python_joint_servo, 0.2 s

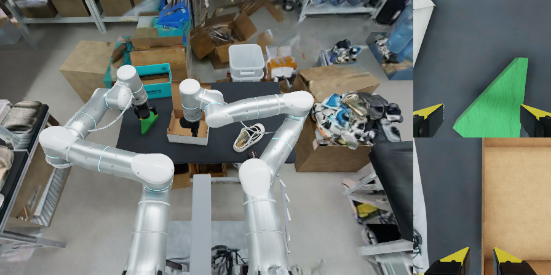R joints -18 38 13 131 -83 8 101, 618 74 129, 1 0 -100, 99 -11 1, 26. L joints 102 80 11 93 79 19 64, 776 401 109, 9 -1 -100, -26 97 -3, 85. Camera -117 -18 1266, 53 2 -85, 0 -100 -2
right.servo_j([-0.309, 0.671, 0.221, 2.284, -1.456, 0.132, 1.766])
right.gripper.move(0.026)
left.servo_j([1.776, 1.398, 0.187, 1.624, 1.382, 0.326, 1.109])
left.gripper.move(0.085)

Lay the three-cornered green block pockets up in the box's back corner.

left.servo_j([1.780, 1.400, 0.182, 1.606, 1.375, 0.300, 1.208])
